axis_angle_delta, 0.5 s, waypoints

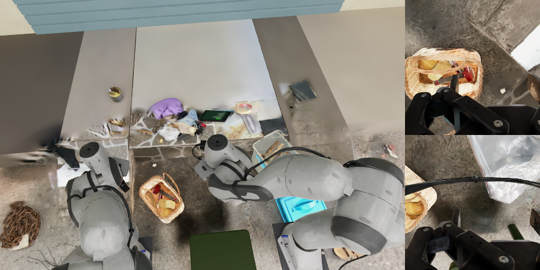R 276 -28 327, 0 0 -100, -18 -98 0, 88. L 298 398 317, 0 0 -100, 78 63 0, 88. Camera -100 46 1378, 50 -3 -87, -9 -100 -2

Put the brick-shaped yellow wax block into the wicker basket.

done
